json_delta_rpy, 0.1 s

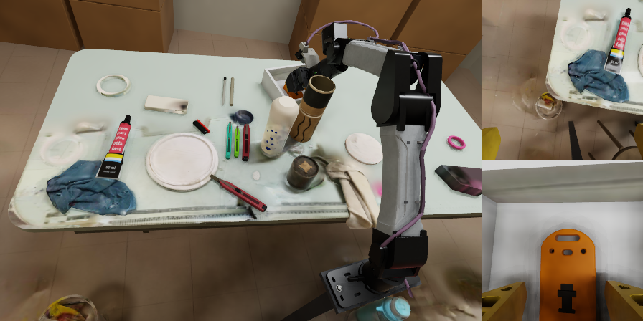R 582 -371 41, 51 17 -84, 15 -98 -11, 56. L 276 346 323, 50 2 -86, 1 -100 -1, 94. Camera -54 94 609, 54 -28 -79, -29 -95 13

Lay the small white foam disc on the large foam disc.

{"right": {"position": {"x": 0.5, "y": -0.1, "z": 13.5}}}
